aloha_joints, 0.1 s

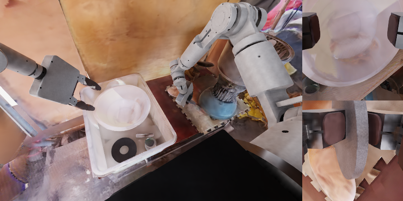R joints -154 -75 -87 90 -88 36 -138, 539 -643 82, 21 -51 -83, -31 77 -55, 15. L joints -150 -97 139 -89 -44 99 -115, 616 9 383, 25 -39 -88, 64 -61 46, 101. Torso joints 13. Base. Head -29 48. Camera 54 -29 896, 58 -32 -75, -48 -88 0
[-2.624, -1.686, 2.434, -1.554, -0.776, 1.733, -2.005, 0.99, -2.696, -1.309, -1.518, 1.579, -1.533, 0.626, -2.414, 0.15, 0.013, 0.000, 0.000, 0.000, -0.505, 0.838]

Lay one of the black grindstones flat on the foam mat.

[-2.624, -1.686, 2.434, -1.554, -0.776, 1.733, -2.005, 0.99, -2.716, -1.352, -1.544, 1.568, -1.502, 0.593, -2.399, 0.15, 0.013, 0.000, 0.000, 0.000, -0.503, 0.840]
